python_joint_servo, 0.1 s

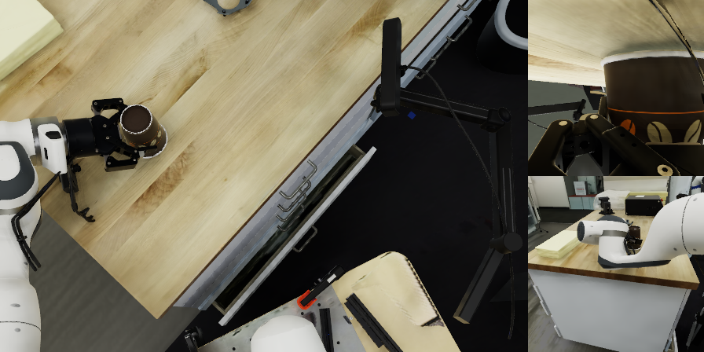R joints 78 79 -72 -95 11 99 105, 558 37 226, -16 -90 -40, 98 -17 0, 77. Camera 139 -9 1207, 23 -11 -97, -44 -90 0
arm.servo_j([1.369, 1.376, -1.265, -1.658, 0.194, 1.734, 1.838])
arm.gripper.move(0.077)

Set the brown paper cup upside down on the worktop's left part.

arm.gripper.move(0.088)
